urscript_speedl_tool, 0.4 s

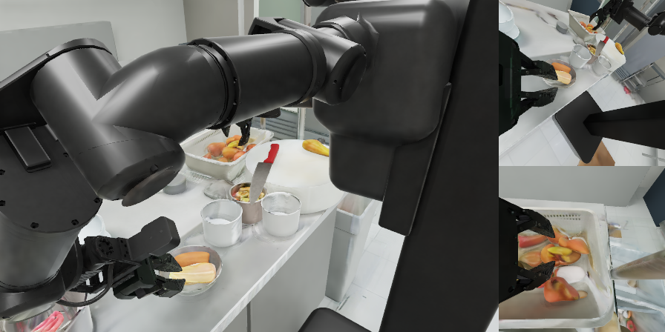R -80 605 1308, -29 91 31, 77 41 -48, 62. L -155 540 503, 39 72 57, 39 44 -81, 20. Camera 685, -1 48 87, 100 1 0

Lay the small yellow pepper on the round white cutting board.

speedl(in_tool([-0.001, 0.006, 0.026, -0.02, 0.03, 0.03]), a=5) # right
rq_move(143) # right
speedl(in_tool([0.000, 0.000, 0.000, 0.00, 0.00, 0.00]), a=5) # left
rq_move(199) # left
